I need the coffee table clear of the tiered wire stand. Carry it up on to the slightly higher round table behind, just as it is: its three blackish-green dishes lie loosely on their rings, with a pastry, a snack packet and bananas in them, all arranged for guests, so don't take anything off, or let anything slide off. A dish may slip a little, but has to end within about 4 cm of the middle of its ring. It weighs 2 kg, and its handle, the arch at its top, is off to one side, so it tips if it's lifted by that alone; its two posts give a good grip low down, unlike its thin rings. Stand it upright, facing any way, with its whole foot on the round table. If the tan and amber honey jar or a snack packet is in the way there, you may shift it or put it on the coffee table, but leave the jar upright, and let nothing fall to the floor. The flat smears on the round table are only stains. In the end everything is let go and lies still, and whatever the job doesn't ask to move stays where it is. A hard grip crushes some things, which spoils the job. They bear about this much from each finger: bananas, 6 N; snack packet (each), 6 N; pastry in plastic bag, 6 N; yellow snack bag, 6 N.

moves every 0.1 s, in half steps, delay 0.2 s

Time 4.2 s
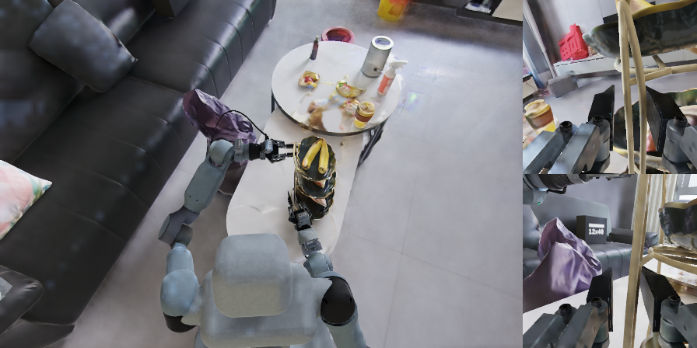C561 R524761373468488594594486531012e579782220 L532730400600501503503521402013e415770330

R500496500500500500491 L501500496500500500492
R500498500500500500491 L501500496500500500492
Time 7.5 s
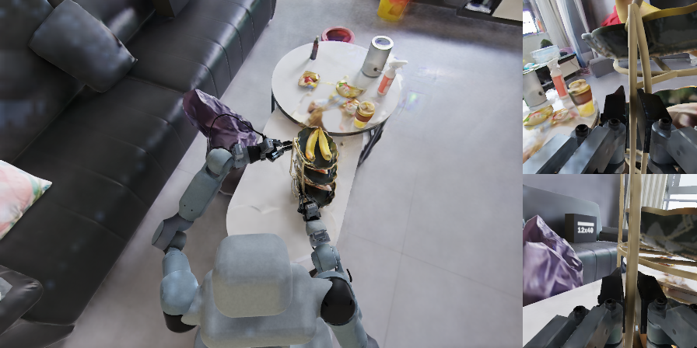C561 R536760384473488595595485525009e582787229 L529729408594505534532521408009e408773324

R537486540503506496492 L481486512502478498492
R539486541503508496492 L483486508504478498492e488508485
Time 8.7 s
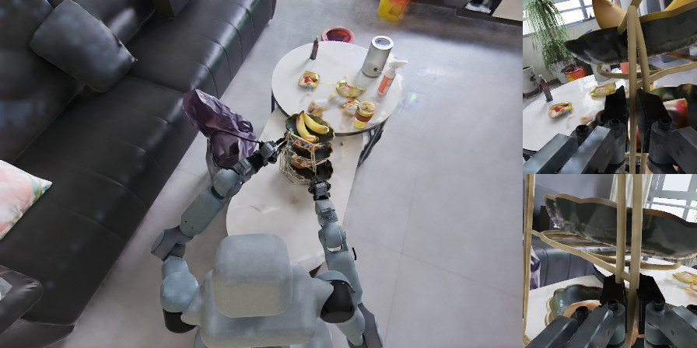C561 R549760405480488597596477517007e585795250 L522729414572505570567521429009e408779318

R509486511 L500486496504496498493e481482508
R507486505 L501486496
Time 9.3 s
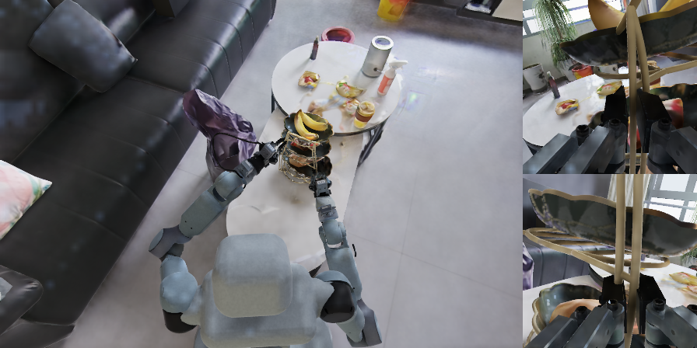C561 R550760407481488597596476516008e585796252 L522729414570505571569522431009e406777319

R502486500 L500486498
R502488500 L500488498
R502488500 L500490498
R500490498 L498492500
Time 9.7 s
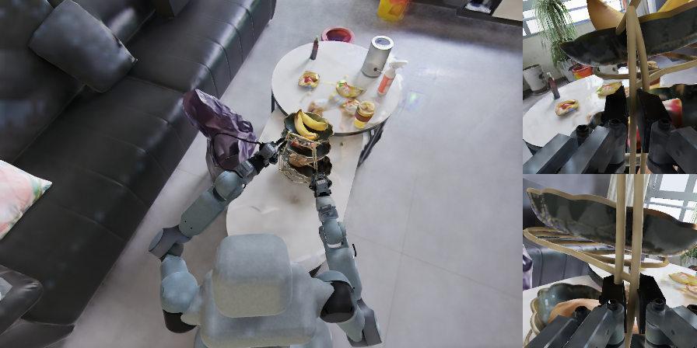C561 R550760407481488597596476515008e585796252 L522729414570505571569522431009e406777319

R500492498 L498494500
R500494498 L498496502
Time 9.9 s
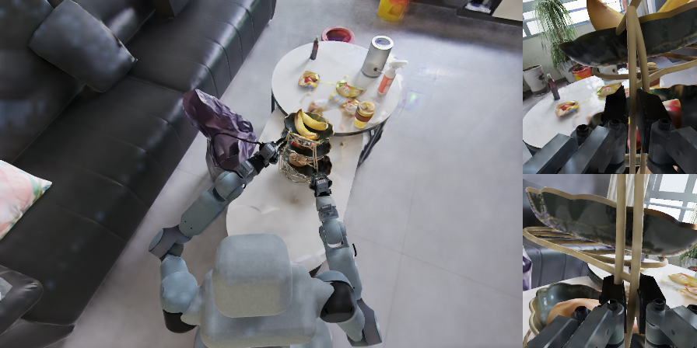C561 R550759407481487597596476515008e585796252 L522728413570504571569522431008e406777319

R498496500
hold
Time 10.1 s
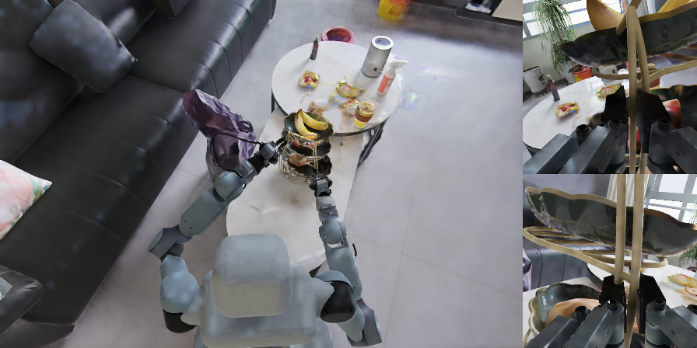C561 R550759407481487597596476515008e585796252 L522728413570504571569522431008e406777319

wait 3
R500496500 L499498504
R500492502 L499494506
R501484508 L499484510
R501476512502500500493 L500478514e489468522
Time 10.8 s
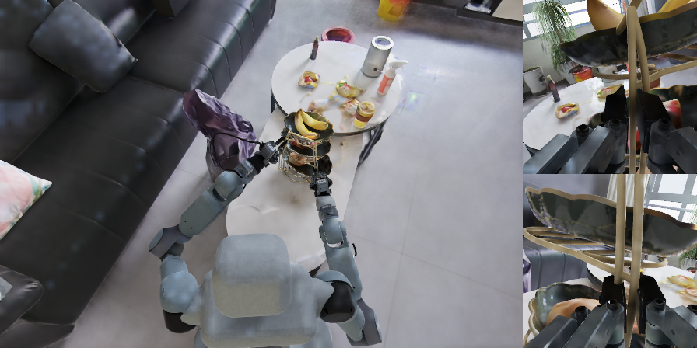C561 R550758408481487597596476515008e585796253 L522727413570504571569522431008e406777319

R504466520 L502468520e488460530
R507460523502500498493 L503464524502498502493
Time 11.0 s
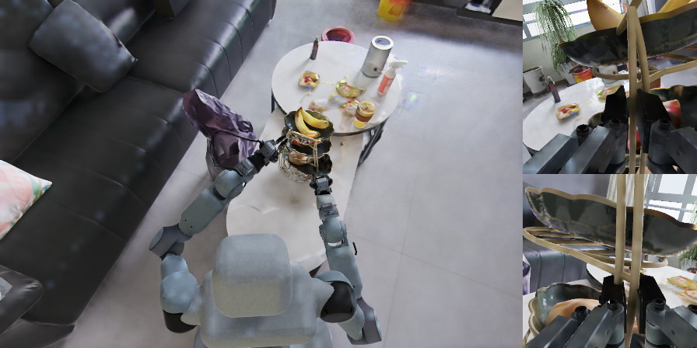C561 R550755409482486597596476515008e585796256 L523723415570503571569521431008e405773322

R510458531 L504462532502496500493
R513458539502498498493 L507462537
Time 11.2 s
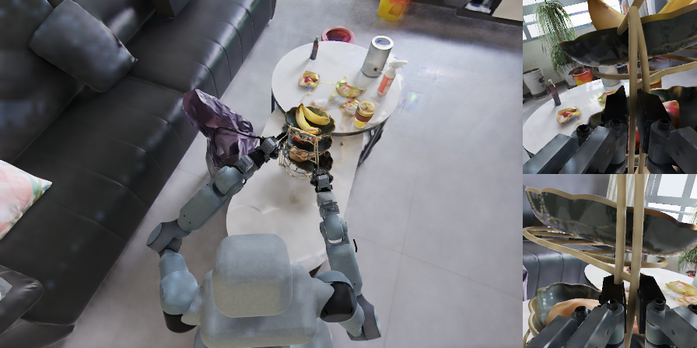C561 R551751412481485597596475515008e586797260 L523719417570503571569522431008e406771325

R514464547 L508468545502498500493e501452536
R514468551 L510472549e497446537
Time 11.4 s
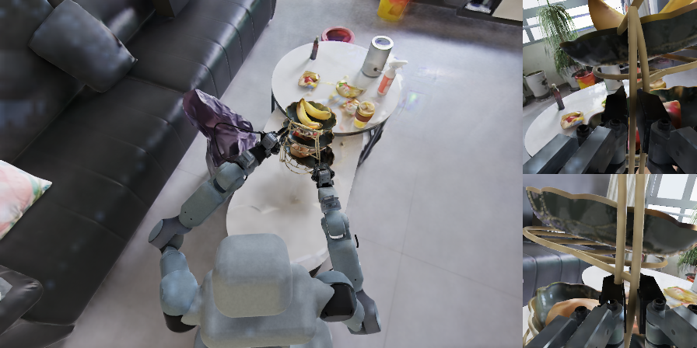C561 R552748415481485597596475515008e587797264 L524716420569502572570522432008e407768328

R518478560500498498493 L512484561502496502493
R521486570502496498493 L515492569
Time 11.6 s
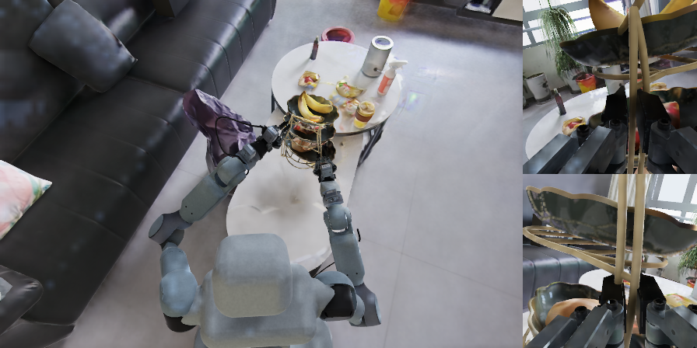C561 R553743421480484597595474516008e588796272 L525711425569500572570522432008e408763332

R522496576 L517502574500494502493
R522502580 L516506579e522458531
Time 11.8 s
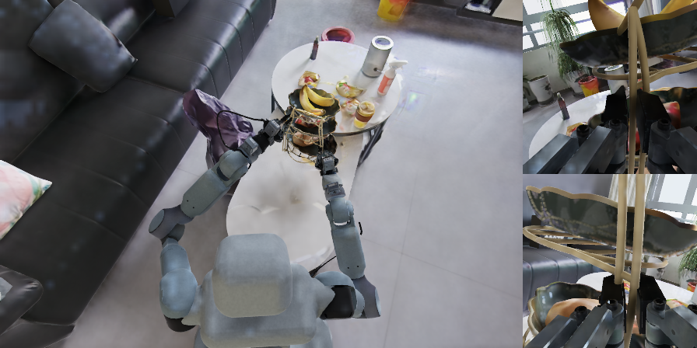C561 R555742426479484596595473516008e589796277 L527710430569500572571522433008e410760334

R522504580500498500493 L516508579500496500493e520456530
R522504580502496500493 L516508577
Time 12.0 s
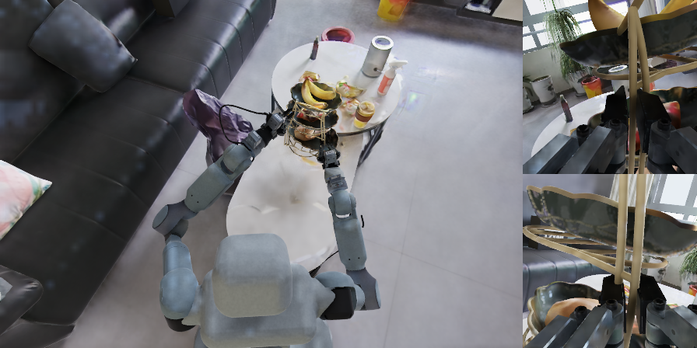C561 R557741434478483596595473517008e590795284 L529710438568500574572522434008e413757338

R524504578 L517508574502496500493
R522502578502496500493 L515508575502494500493
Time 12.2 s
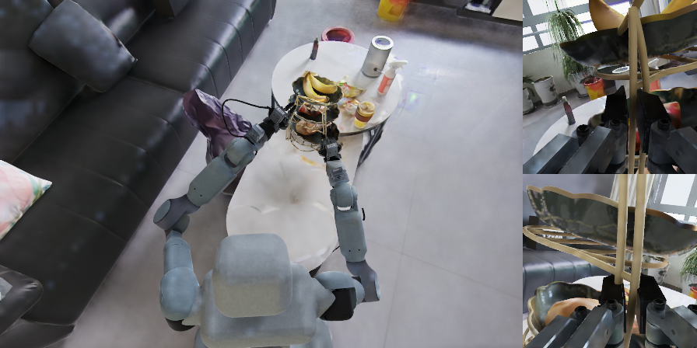C561 R559741442477482596595473518008e590793290 L531710445567499574572522434008e416754340

R522502576502496498493 L513510573502494500493
R522502576504498498493 L513510571e535464522
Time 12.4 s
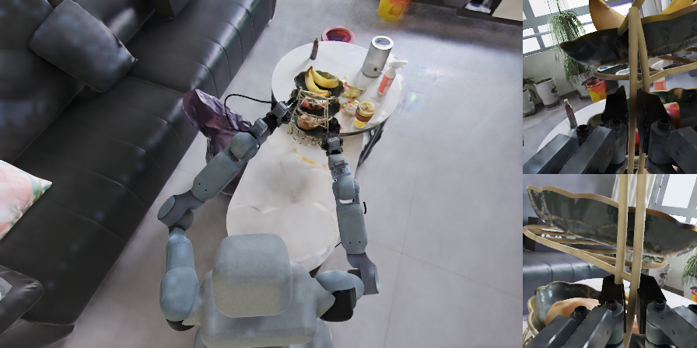C561 R562742449476482595594472518008e590792297 L533710452566497575573523436008e420751343

R521502574504498498493 L513508571504496500494e535460522
R519502574504496500493 L511508569506496501494
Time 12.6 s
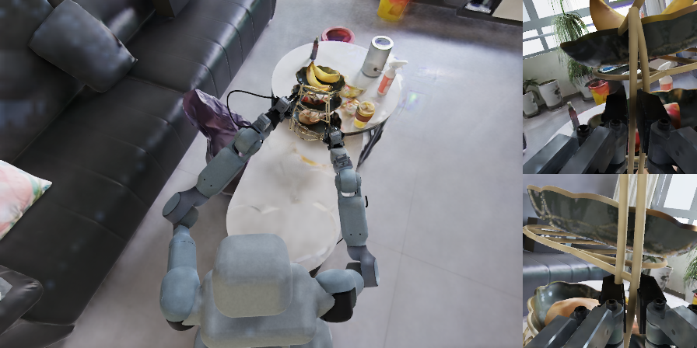C561 R564742456475481595594471519008e590789303 L535710458566496575574522437008e424748345

R517502570504496500493 L510510565504494501494
R517504568504498500493 L508510564502494500493
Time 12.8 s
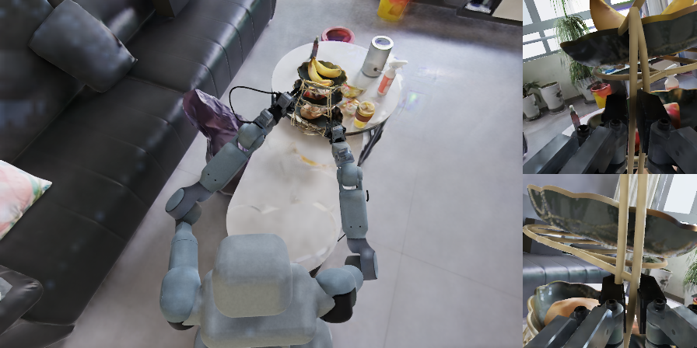C561 R567742465473479594593470519008e589786310 L538710466565493576575524438008e430744347

R515502559504498500492 L507510556
R512500551 L504510550502496500494
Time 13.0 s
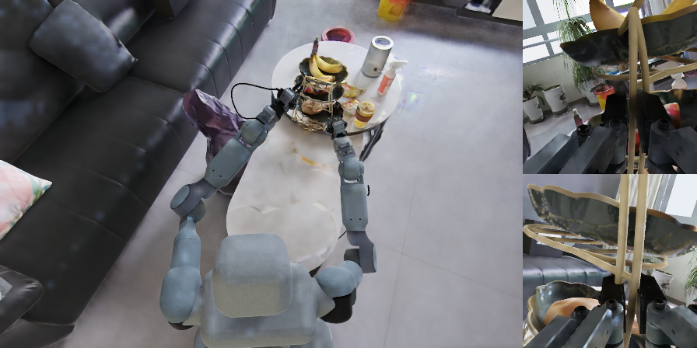C561 R568742470473477594593469519008e588784314 L539711470564492577576524439008e434743348

R509504541502498500492 L501512540e527468509
R508508535 L500516534502498502494e513456510
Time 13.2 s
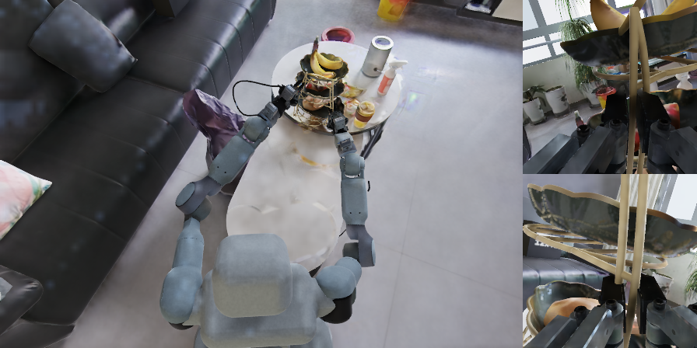C561 R569742475472477593593468520008e587782318 L540711475563491577576524440008e438740349

R505516524 L499524524
R504524516 L496530517
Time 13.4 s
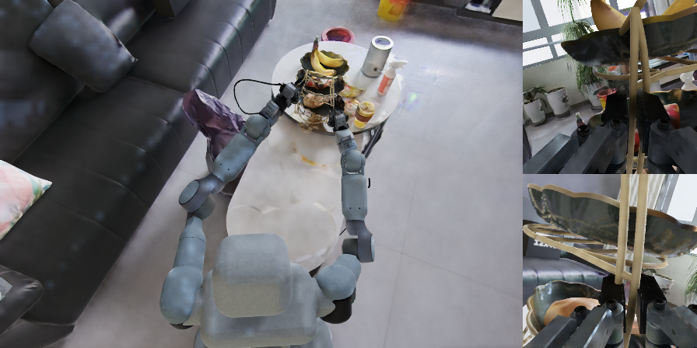C561 R570743479471476593592467520008e586780321 L541712478563490577577523440008e440737350

R503524508 L495530511
R503518506 L495524509
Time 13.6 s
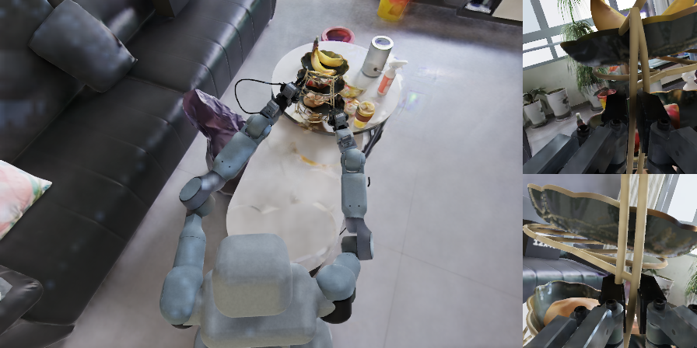C561 R570745480471476593592467520008e585780322 L541714479563490577577524440008e440734351

R502512504 L497518504
R502512502 L495518505
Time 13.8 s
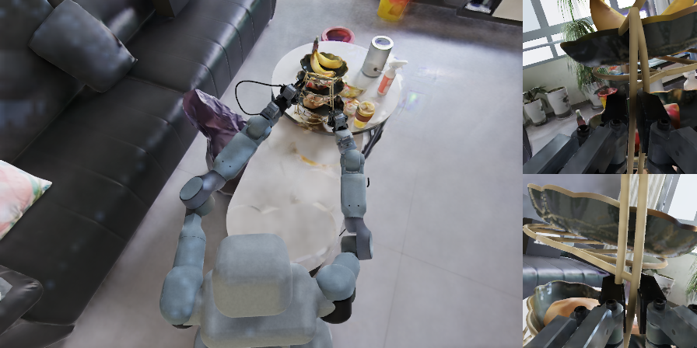C561 R570747480471476593592467520008e585780323 L541716479563490577577524441008e440734351

R502512502 L495518505
R500514502 L495520505
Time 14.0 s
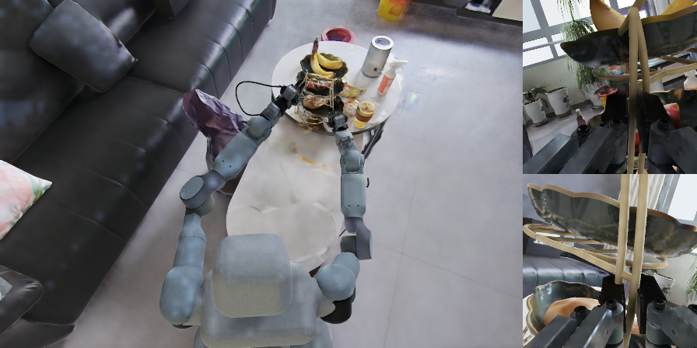C561 R570748480471476593592467520008e585780323 L541717479563490577577525441008e440733351

R500510502 L495518505
R500510502 L495516505
